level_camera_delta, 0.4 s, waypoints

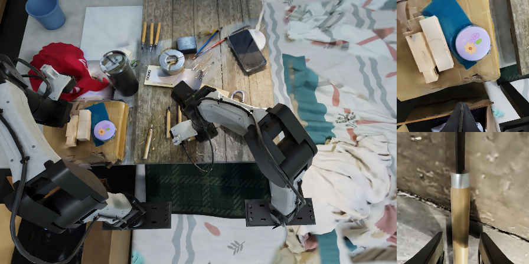R 4 807 275, 0 100 1, -44 -1 90, 29. L -359 620 254, 5 99 15, 97 -1 -24, 0. Camera 824, -1 95 33, 100 1 0

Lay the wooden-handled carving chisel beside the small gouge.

R501503499499500499496 L500500500500500500500
